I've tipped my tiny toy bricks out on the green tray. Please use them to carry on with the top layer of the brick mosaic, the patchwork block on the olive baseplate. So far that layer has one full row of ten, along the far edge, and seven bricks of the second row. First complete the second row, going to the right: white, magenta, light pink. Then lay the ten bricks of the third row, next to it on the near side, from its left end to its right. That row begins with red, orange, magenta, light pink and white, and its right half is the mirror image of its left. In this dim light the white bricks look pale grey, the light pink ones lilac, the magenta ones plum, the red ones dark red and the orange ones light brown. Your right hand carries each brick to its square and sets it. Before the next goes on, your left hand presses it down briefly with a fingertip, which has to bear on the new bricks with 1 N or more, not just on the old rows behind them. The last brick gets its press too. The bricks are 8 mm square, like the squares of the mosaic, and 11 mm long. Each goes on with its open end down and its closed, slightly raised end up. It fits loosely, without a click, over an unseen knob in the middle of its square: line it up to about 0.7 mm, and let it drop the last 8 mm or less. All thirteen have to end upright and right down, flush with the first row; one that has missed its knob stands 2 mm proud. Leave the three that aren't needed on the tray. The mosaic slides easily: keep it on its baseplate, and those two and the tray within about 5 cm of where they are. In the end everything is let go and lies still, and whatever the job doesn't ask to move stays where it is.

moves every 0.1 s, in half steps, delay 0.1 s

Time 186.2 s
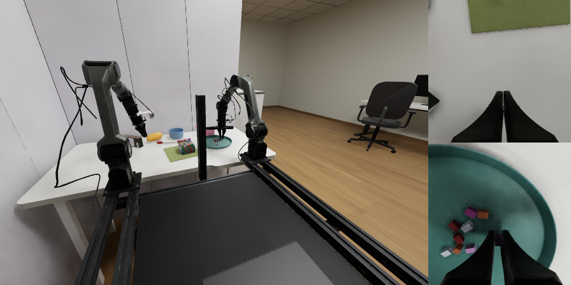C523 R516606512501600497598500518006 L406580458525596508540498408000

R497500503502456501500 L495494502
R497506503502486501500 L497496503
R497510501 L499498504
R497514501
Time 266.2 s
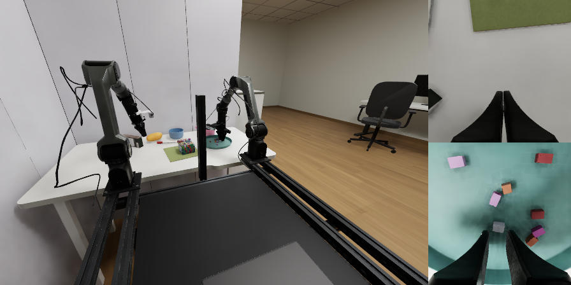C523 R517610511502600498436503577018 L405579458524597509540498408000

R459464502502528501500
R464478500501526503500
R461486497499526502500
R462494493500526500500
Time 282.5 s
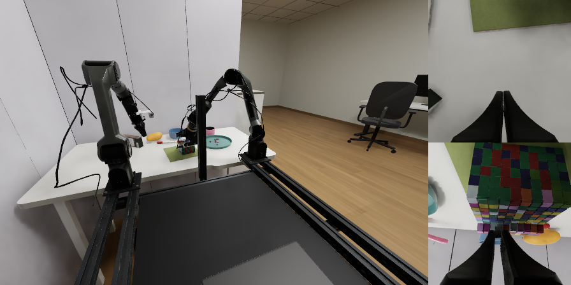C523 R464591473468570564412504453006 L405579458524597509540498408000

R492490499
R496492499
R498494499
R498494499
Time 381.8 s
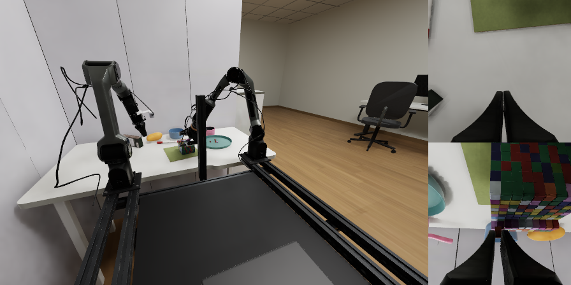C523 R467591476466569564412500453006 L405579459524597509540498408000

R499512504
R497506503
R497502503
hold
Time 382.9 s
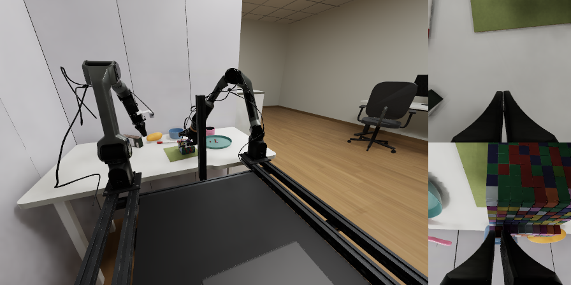C523 R466592477466569564412500453006 L405579459524597509540498408000

hold
hold
hold
hold
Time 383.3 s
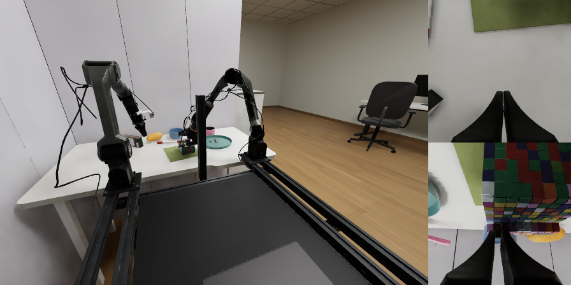C523 R466592477466569564412500453006 L405579459524597509540498408000

R507502498
R510504495
R510504497
R510504497
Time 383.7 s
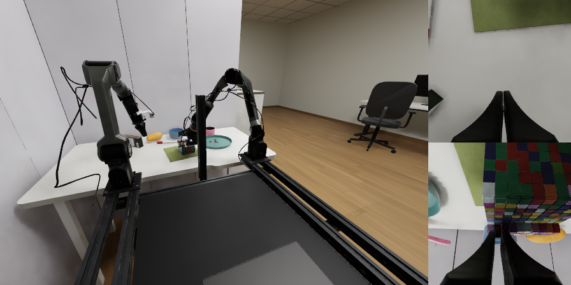C523 R466592477466569564412500453006 L405579459524597509540498408000

R504500499
R500498500
R498496499
R498496499
R498496499
hold
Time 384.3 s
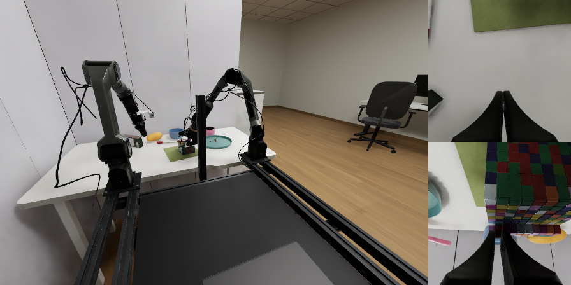C523 R466592477466569564412501453006 L405579459524597509540498408000

hold
hold
hold
R497498501
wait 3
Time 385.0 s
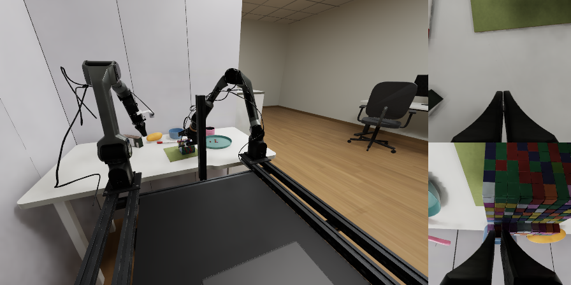C523 R466592477466569564412500453006 L405579459524597509540498408000

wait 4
R500500500500500500514
R500500500500500500505
hold
hold
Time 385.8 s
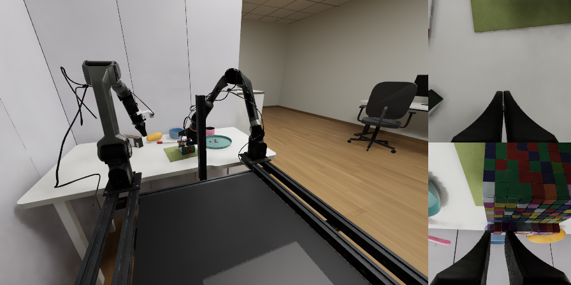C523 R466592477466569564412500453013 L405579459524597509540498408000

hold
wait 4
R502488494
R506476489
R507460486
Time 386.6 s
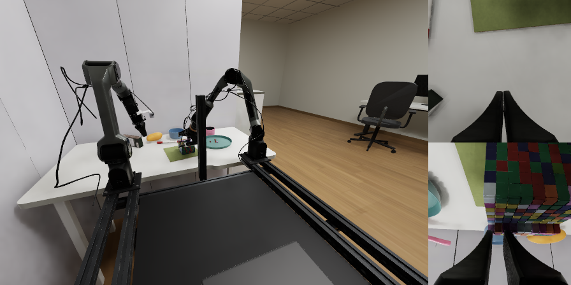C523 R466592477467570564412501453011 L405579459524597509540498408000

R506450483
R532458499
R559468514
R582480527
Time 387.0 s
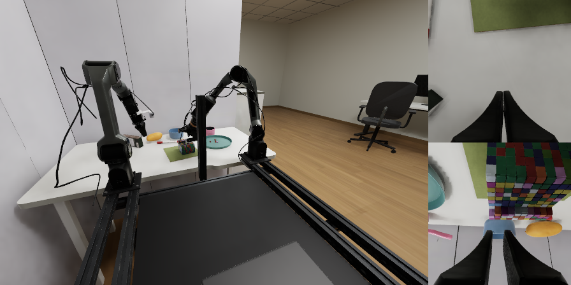C523 R467586475466570563412500452011 L405579459524597509540498408000

R562490522
R532494511483532530500
R508496501468562561500
R503498497455586584500
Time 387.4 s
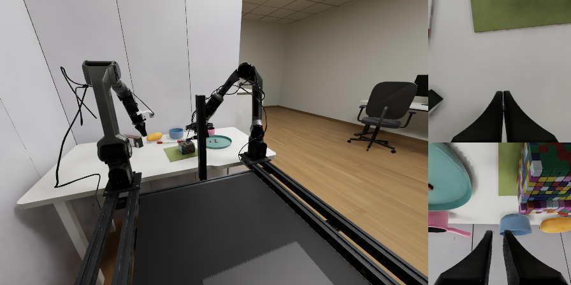C523 R477584479467570564410498457011 L405579459524597509540498408000

R503498497451596591500
R503498497450598593500
R503498497450598593500
R503498497450598595500
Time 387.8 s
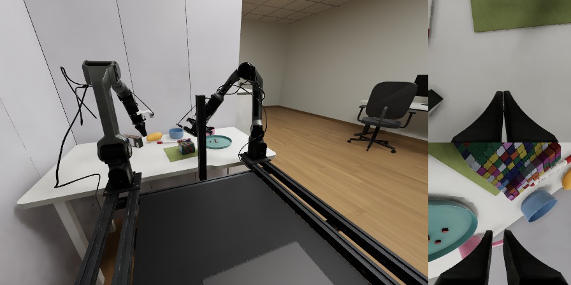C523 R476584478467570563418445519011 L405579459524597509540498408000

R503498497450598595500
R503498497450598595500
R503498499450598593500
R512494502453574568500
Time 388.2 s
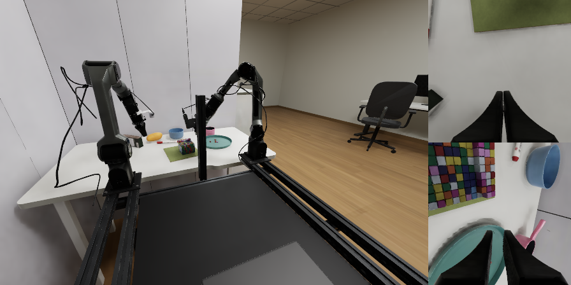C523 R476584478467571563479430568011 L405579459524597509540498408000

R520492505455546543500
R528494510458526528500
R533498514460520524500
R533502516465518521500 L528502512500510500500
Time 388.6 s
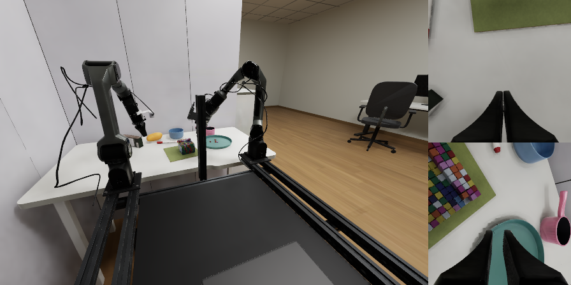C523 R478583480466577554519449584011 L405579459524597509540498408000

R531504515469516521500 L555502526500520500500
R526504511474512519500 L566504530500524500500
R527508514476514519500 L576508531500526500500
R526508516478514520500 L580510531500526500500
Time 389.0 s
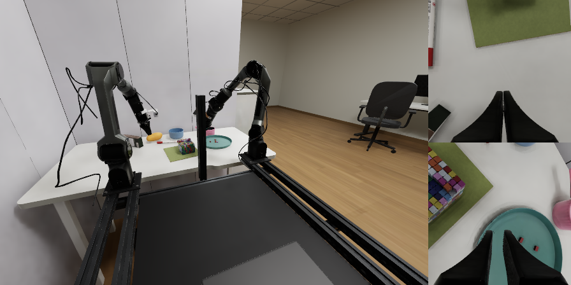C523 R484583484463581545533466588011 L412578463524597508531500405000

R524508515480514521500 L577510529500524500500
R526510518482516521500 L577512527500524500500
R527512520483518524500 L581514529500524500500
R525512519486518523500 L575514527500522500500
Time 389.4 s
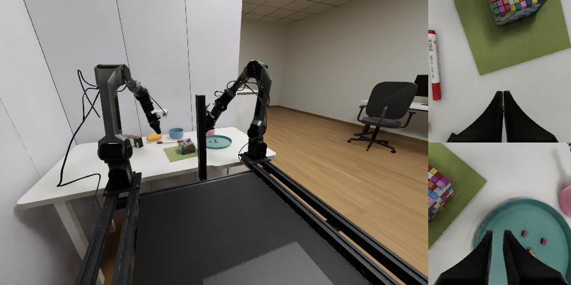C523 R488585488459582540544479587011 L423579468525597506519502402000

R524516521488520523500 L578514525500522500500
R525522524488520523500 L582516525500520500500
R524524523490520522500 L577516523500520500500
R525536524493522521500 L579520522500518500500
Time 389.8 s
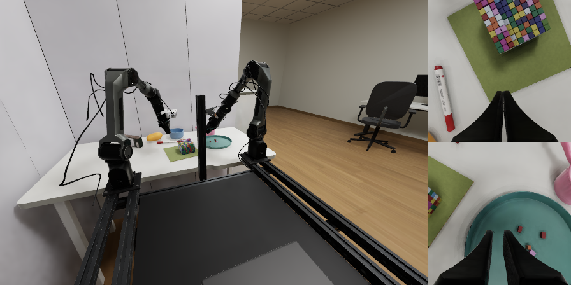C523 R493587493454579540557493582011 L437581474525597504504503400000

R527542526495524520500 L580522520500518500500
R528542529496524518500 L577522517500518500500
R517526517498516512500 L552518510498512499500
R511528510502512507500 L541518504498508499500
